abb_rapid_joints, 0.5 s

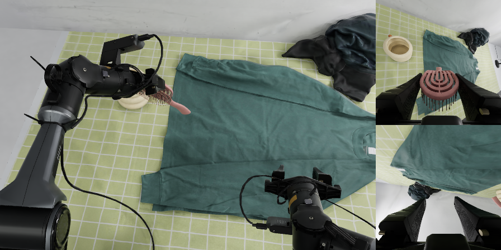R joints 62 74 -41 -60 61 -87, 256 -157 178, 76 -16 -63, 7 98 -17, 64. L joints 2 92 -84 -35 58 11, 414 198 251, 50 -45 -74, -11 -88 46, 71. Camera -25 64 842, 50 5 -86, 8 -100 0
T_ROB_R: MoveAbsJ [61.6,73.9,-41.5,-59.6,61.4,-87.0], vmax, fine, tool0;
T_ROB_R: g_MoveTo 63.9;
T_ROB_L: MoveAbsJ [2.3,92.0,-84.1,-34.8,57.9,11.5], vmax, fine, tool0;
T_ROB_L: g_MoveTo 70.8;

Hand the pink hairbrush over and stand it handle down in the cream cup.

T_ROB_R: MoveAbsJ [60.2,73.5,-41.0,-57.4,59.7,-84.7], vmax, fine, tool0;
T_ROB_R: g_MoveTo 64.6;
T_ROB_L: MoveAbsJ [11.9,93.4,-92.8,-23.1,54.4,28.6], vmax, fine, tool0;
T_ROB_L: g_MoveTo 56.8;
